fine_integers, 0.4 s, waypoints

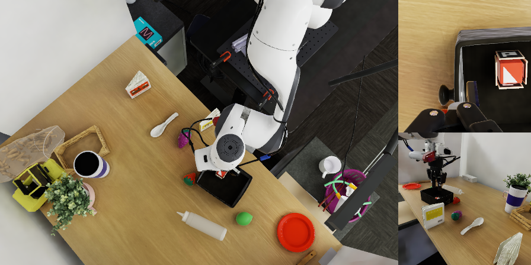R 496 195 325, 0 -1 -100, -14 99 -1, 49. Camera 649 244 1474, -15 -15 -98, -71 70 0
49608,19521,32550,2198,-31304,143,4904

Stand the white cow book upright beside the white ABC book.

42985,8581,37411,-1140,-31394,23,6051
